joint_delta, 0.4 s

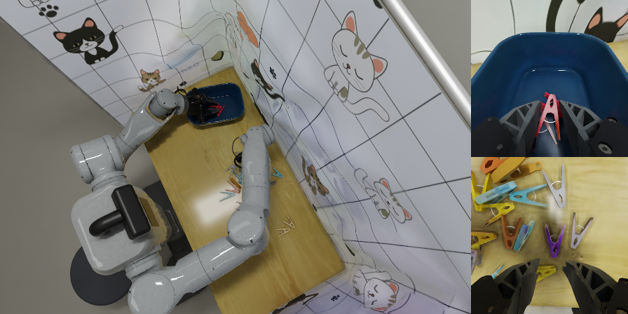R joints 1 -92 -25 -62 1 -31 64, 456 68 56, 1 0 -100, -3 100 0, 35. L joints 106 -77 -116 -113 10 43 -45, 413 336 38, 75 -16 -64, -22 -97 -2, 22. Camera 262 -144 1298, 10 19 -98, 89 -45 0

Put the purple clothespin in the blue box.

R449479488548505511491497 L509499493479499510499509
